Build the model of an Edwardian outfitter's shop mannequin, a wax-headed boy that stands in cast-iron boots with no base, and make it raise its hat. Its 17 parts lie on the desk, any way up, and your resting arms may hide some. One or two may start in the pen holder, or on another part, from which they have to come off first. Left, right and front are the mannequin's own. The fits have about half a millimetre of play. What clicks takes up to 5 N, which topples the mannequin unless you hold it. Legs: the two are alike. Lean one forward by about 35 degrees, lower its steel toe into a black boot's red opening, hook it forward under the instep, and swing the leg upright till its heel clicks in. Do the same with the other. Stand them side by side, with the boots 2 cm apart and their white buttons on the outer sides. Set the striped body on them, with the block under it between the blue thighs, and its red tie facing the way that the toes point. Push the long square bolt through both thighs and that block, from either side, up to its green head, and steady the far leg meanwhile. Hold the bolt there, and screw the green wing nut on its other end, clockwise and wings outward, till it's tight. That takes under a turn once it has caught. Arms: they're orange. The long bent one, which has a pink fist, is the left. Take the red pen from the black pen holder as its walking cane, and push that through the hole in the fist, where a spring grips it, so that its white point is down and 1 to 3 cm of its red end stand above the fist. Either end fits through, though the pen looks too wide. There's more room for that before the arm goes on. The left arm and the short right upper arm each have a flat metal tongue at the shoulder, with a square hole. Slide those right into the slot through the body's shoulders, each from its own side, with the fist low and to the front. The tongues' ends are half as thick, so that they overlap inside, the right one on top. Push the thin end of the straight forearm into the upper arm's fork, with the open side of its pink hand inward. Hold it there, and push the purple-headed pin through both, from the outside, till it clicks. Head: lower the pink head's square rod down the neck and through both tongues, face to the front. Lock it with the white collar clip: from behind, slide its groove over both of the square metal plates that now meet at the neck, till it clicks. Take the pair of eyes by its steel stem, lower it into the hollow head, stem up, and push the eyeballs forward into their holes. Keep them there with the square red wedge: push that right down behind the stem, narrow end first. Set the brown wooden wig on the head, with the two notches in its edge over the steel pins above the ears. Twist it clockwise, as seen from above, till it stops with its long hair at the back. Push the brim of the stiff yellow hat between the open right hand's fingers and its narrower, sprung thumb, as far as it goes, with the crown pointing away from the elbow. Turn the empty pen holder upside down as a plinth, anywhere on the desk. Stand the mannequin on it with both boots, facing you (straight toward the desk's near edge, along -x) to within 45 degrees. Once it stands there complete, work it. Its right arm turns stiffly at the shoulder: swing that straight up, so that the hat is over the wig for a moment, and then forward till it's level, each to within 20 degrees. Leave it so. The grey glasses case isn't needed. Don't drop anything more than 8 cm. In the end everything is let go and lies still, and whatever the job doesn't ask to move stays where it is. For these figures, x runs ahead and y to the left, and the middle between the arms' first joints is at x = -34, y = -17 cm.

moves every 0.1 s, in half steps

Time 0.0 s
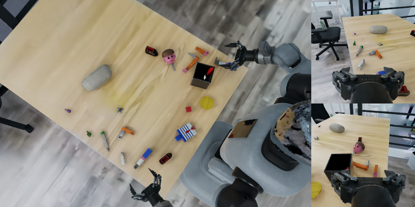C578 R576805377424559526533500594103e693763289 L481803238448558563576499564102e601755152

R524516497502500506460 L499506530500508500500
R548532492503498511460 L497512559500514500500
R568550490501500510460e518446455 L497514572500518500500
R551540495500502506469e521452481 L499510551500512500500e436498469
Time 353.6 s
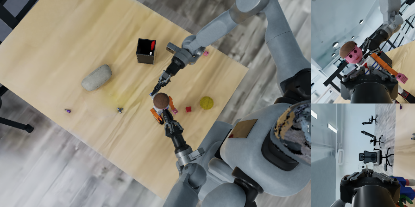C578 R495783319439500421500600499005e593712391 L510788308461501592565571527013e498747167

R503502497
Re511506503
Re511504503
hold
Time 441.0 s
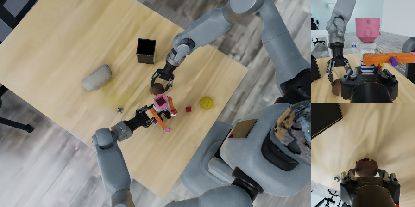C578 R500835340461577449592525469067e586707388 L509801312579527555558499418037e480741197

hold
hold
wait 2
R498500499499498498521 L500500500500500500521
R498500501499498498521 L500500500500500500521
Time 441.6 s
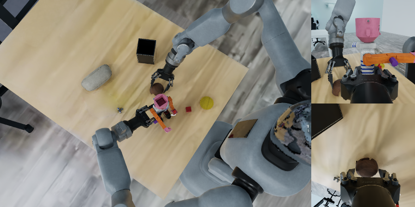C578 R500835340462577448592525470077e586707388 L509801312579527555558499418045e480741197

R498500501500500500516 L500500500500500500518
L500500500500500500506
hold
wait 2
R508486506 L486496489
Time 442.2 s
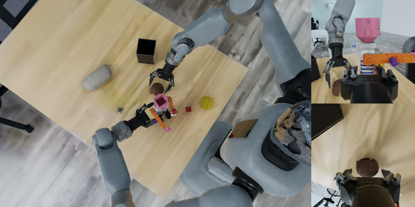C578 R500835340462577448592525470087e586706388 L509801312579527555557499418056e480741197

R513472517 L473492481
R519454530 L455488474
R526444536498502501500 L445484469
R526440536 L440486468
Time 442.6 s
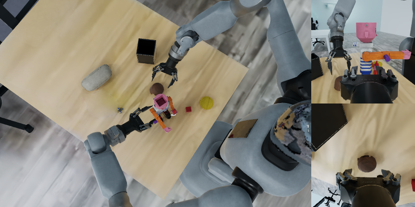C578 R504826346462576448592525469087e593701390 L501799306579527555557499418056e480739196

R515460523487512498500 L439498479491498513500
R504480507475522495500 L443510490485498525500
R503494503471526494500 L449512503482500530500
R500492506471526494500 L458522506480502529500
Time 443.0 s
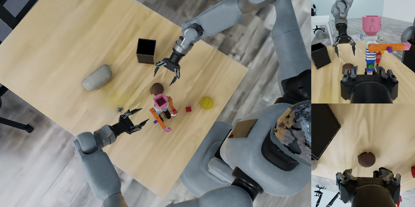C578 R506821347456568442586515452087e600702392 L489801304572547551558500418056e478733196

R499490504473526494500 L462524513480502529500
R497490505474526495500 L463526515480502529500e486460529
R499492502471524494500e534536510 L465524515480502529500e486458531
R501494502469524493500e532538509 L462526513480502531500
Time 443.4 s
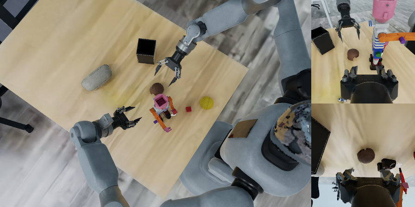C578 R505819347448558437576499435087e606708394 L480807307560568542557500418056e476726202

R495492506471524494500 L464526513480502531500
R497492505471524494500 L464526513480502529500
R497492503471524494500 L465526515480502529500
R499494502470524492500 L462528513480502529500
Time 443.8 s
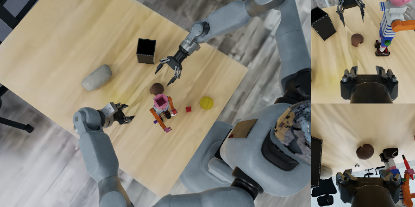C578 R504817348439546436563480425087e611714395 L472813310543585530556500417056e474721210

R498492501470522492500 L462526513480502529500
R498492501470522492500 L460526514480500531500
R498492499469524493500e502510501 L458526513480500531500
R498492499469522493500e498506501 L460528512480502529500
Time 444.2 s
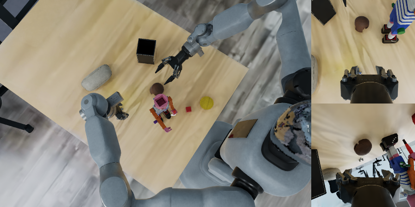C578 R503815349429535438548460422087e613717396 L463819312523596516556500417056e473717221

R502498493470520492500 L460528514480502529500
R498496494470520492500 L457526511480500529500
R503498495482512495500 L473516506489500518500
R499496498487510498500e487492500 L483518505493500512500
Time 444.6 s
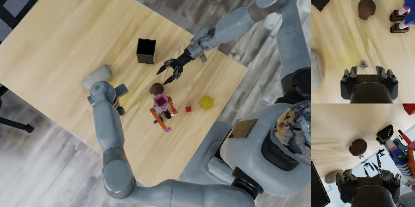C578 R502814348423528442536445425087e615720396 L457823314506600505555501416056e474716232

R496492499484510496500e483490499 L481526499491498513500e505494530
R502498493486508496500 L489528503493500511500e507496536
R501498496489508497500 L488520502494500508500
R501500498491506497500 L487512500495500506500
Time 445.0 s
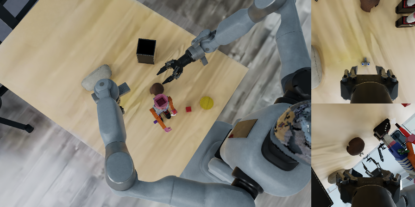C578 R502814348421525444530437428087e613719396 L455828315500600501555501416056e475715236

R498494499482512495500e489496499 L494508502
R496490499473518494500e491500498 L498506499
R502496491470518492500 L499502496
R498494492469520493500
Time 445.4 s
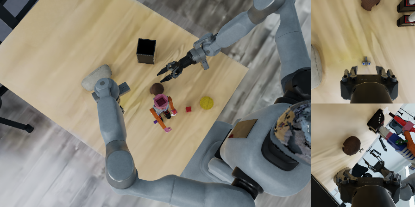C578 R501812348415519452518423438087e613720396 L454828315499600500555500417056e475716237

R498492492469520493500
R496490493469520493500e491502498
R496490495468522491500e483496499
R497494490468518491500
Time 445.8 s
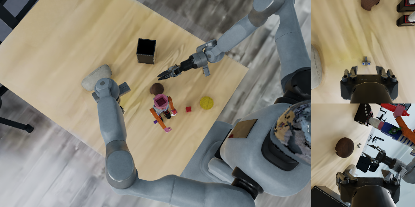C578 R500811349409514462504410456087e613722395 L454829315499600500555500416056e475716237

R499494490482510497500
R501498496
hold
Re494494500
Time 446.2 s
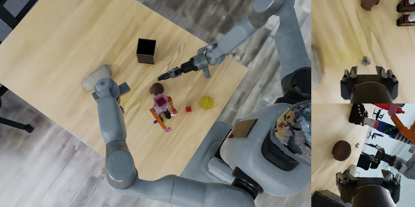C578 R500810348408513464502408461087e613723395 L454829315499600500555500416056e475716237

Re494494500
hold
R498496499486508496500
R495492497473518494500
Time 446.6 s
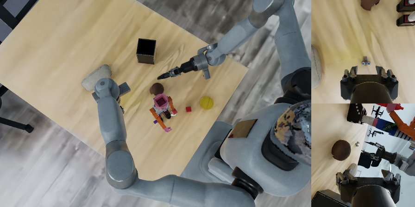C578 R499810348406513468499406466087e613723395 L454829315499600500555500416056e475716237

R496490493468520491500e491500498
R496494493468520491500e481494499
R495492489469518493500
R497494489468518491500
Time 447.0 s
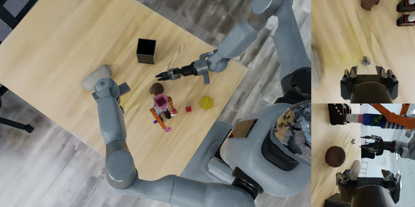C578 R498809348403513480489401490087e612723395 L454829315499600500555500416056e475716237

R495492491468520491500e487498498
R494490493468520491500e477492499
R493494485470518490500
R495494489468520491500
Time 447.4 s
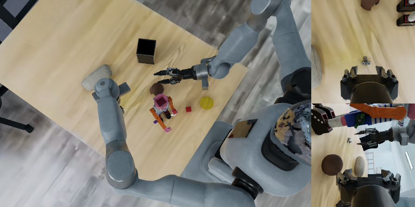C578 R497809348402517492482403515087e610723395 L454829315499600500555500416056e475716237

R493492490468520491500e482496497
R493494492468520491500e474488497
R492492486470518490500
R492494488470518490500 Le502490506
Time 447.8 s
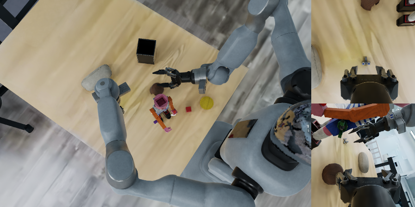C578 R496809347403524502479411539087e607723394 L454829315499600500555500417056e475715237

R490494488468518491500e478490496 Le502490506
R491496492467520489500e470482497
R490494488471518488500 L504500505
R490494488470518490500 L504500505
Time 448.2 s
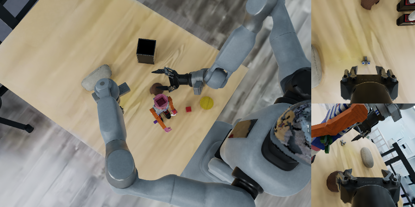C578 R495809347407535510479424562087e604721394 L454829315499600500555500416056e476714238

R488496489470520490500e475484495
R491500492469520488500e469476495
R488494489471516488500
R489498493471518486500
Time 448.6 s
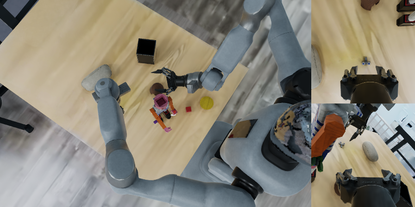C578 R494811346413547515482442580087e600718393 L454829315499600500555500416056e476714238

R488494493471520488500e482478497
R490496495471520488500e480472496
R487494491471516488500
R488498493471518486500
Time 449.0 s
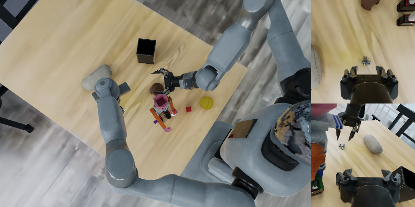C578 R493812344422560515490463592087e598715393 L454829315499600500555500416056e476714238

R487494498471518488500
R485496500473518485500e488474495
R486498502472520483500e484468494
R481494499473518487500
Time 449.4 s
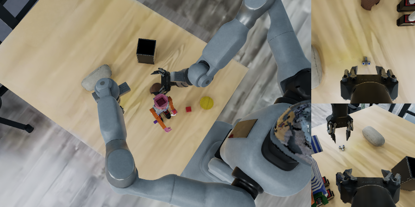C578 R492813343432572511500485599087e597712392 L454829315499600500555500416056e476714238

R485496500473518485500
R488498502474518483500
R487494504485510492500e493486498
R489494505e493486498
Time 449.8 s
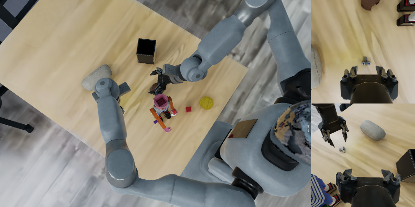C578 R490813343439579506508499600087e596710392 L454829315499600500555500416056e476714238

R497498503
hold
hold
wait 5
L500518500501500502492
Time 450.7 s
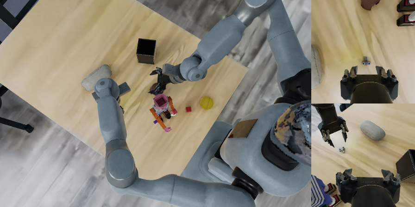C578 R490813343439579506508499600087e596709392 L454829315499600500555501416056e476715238

L500530500501500502492
L501536496498502501494
L499528496
L498514499
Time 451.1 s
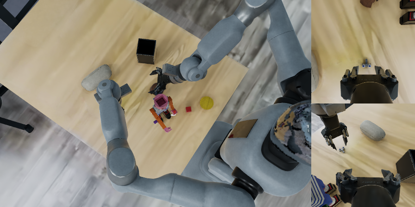C578 R490813343439579506508499600087e596709392 L454834315498600500554501416050e476717239

L498512499
L498514499
L499516496
L499516498
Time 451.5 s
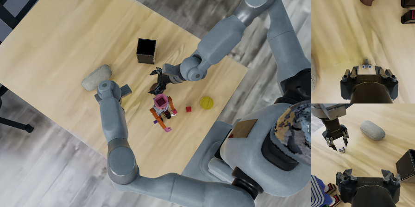C578 R490813343439579506508499600087e596709392 L454837315498600500554501416050e476719240

L499514498
L499516498
L497510497
L499504498
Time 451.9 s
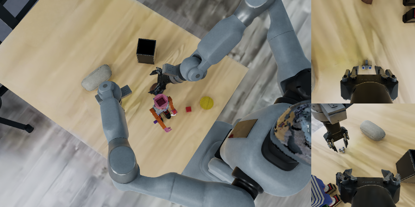C578 R490813343439579506508499600087e596709392 L454839315498600500554501416050e476720241

L499502498
hold
hold
L499500498501500502460
L499502498501500502460
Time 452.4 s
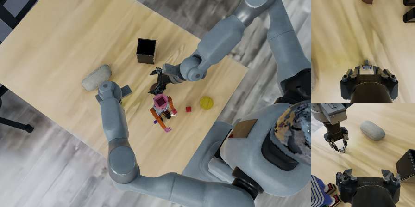C578 R490813343439579506508499600087e596709392 L454839315498600500554501416034e476720241

L499502498498500501462
L499500496498498501471
L499500496500498500471
L499500498500500500471
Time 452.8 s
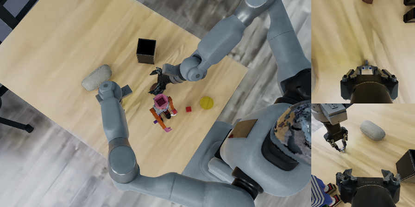C578 R490813343439579506508499600087e596709392 L454839315498600500554501416030e476720240

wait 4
R498500501508486498494 L499482498
R497500503515472495494 L499466498
R496500507520466496489 L505454509509494495490
R496500507520466496489 L511454516516488489490
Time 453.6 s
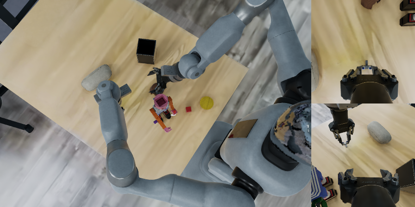C578 R490813343440580502488489599078e595705391 L455833316500600503556502417030e476718237

R498500507519466494489 L517470522523484485490
R496498507518466497489 L521484529528482483490
R495498510518468497489 L526494525528480481490
R497502509518468497489e480458483 L526496525528482481490
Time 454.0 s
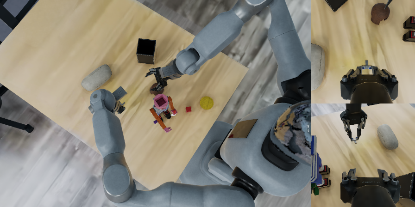C578 R489813343443582497463478590064e592699389 L459829321511597523567510427030e474720226

R494498508518466499489e478454482 L527494527528482481490e499544442
R497498509518466499489 L526496525528480481490e504546443
R497500509518466499489 L528494529529480479490
R494500508516466499489 L527494527528482481490
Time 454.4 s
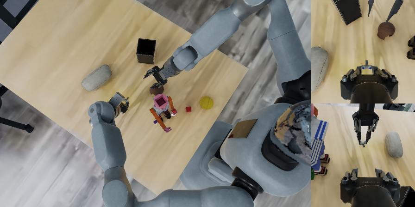C578 R488813344445583493441468574049e589692386 L464828327519588544579513439030e475728215

R494500508516466499489 L525494526528482481490
R495498510517466501489 L526494525528482481490
R496498507517464501489 L525494526528480481490
R496500507516464499489 L527492527528482481490
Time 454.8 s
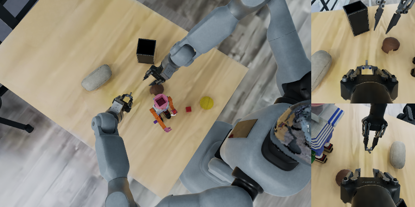C578 R487813344447584488425460552035e586687383 L469827333523574564588513454030e477736206

R494500508515466502489 L526494525528482481490
R495500510516466504489 L525494526528482481490e523552464
R497500509515466502492 L524494524528482481490e526554467
R495500506515466502500 L522492525528480481490
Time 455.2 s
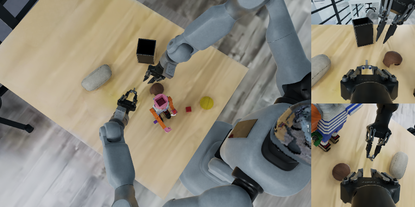C578 R486812345449585483415454526022e583683380 L474826339522556580594509468030e481745200

R495498506509480502500 L514496512516488489490
R497500505507484502500 L514496511514492490490
R497500505507480502500 L508488519517490488490
R497500505507482502500 L510500512514490490490
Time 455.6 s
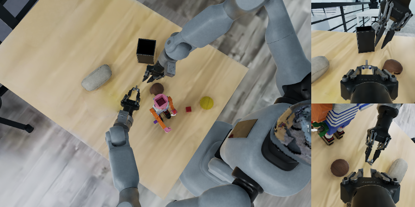C578 R486812345451585480413452511022e581681378 L477825341520545587597504476030e484750198

R497500505507486502500 L507500510510492493490
R497500503509478503500 L504498507505496496490
R497500503512468505500e496502499 L501498504
R496500507514466504500e498504501 L497496503
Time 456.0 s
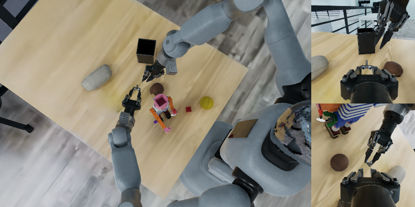C578 R485812346453585478414450491022e579681377 L477825342519542589598502478030e485752197

R493500506512466505500 L499496502
R493498504512464507500
R493500506512464507500
R495500506511466507500
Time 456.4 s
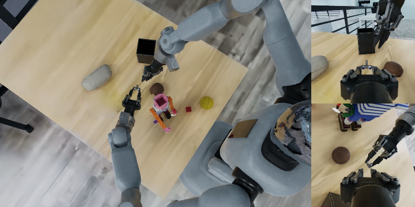C578 R484812346456585473422448464022e578681376 L477825342519542589598502479030e485752197

R492498507511466507500e499510504
R495500506512464507500e500514508
R492498502511466509500
R492498502504482505500
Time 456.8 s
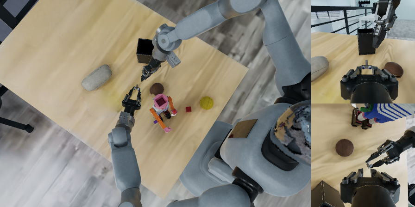C578 R483812347459586469436449442022e578682377 L477825342518541589598502479030e485752197

R496500501
hold
hold
hold
R498500499504484505500
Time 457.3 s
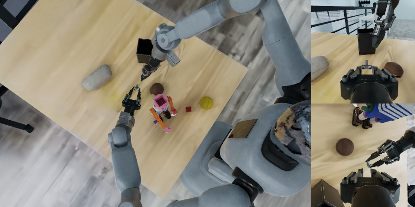C578 R483812347459586468439448440022e577683377 L477825342518541589598502479030e485752197

R496500499509468508500
R495500504509464510500
R495500506509466510500e500514506
R496500507509466510500
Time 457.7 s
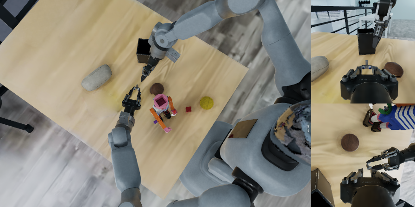C578 R483812347462585464460450423022e576685377 L477825342518541589598502479030e485752197

R493496504507466510500
R492496507508466512500
R493498504508464512500
R494500502508464512500
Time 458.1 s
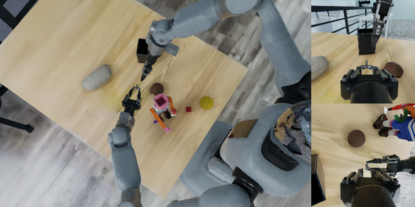C578 R482812348466585459487453413022e575687377 L477825342518541589598502479030e485752197

R492498502508466512500
R493498504506466513500
R491498505506466513500
R492500507506466513500
